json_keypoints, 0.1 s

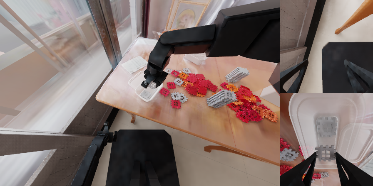R 497 -54 52, 0 -1 -100, 62 79 -1, 52. L 251 266 -295, 30 0 -95, -1 -100 0, 99. Base. Camera 219 24 422, 50 0 -86, 0 -100 0
{"right": {"points": [496.7, -53.2, 172.3, 475.0, -82.8, 52.5, 519.6, -26.1, 52.2]}, "left": {"points": [215.3, 265.5, -180.2, 250.6, 205.9, -294.8, 251.5, 325.1, -294.6]}, "base": [0.0, 0.0, 0.000]}

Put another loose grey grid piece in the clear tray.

{"right": {"points": [494.5, -53.1, 161.5, 474.4, -79.9, 41.8, 514.3, -28.8, 41.2]}, "base": [0.0, 0.0, -0.001]}
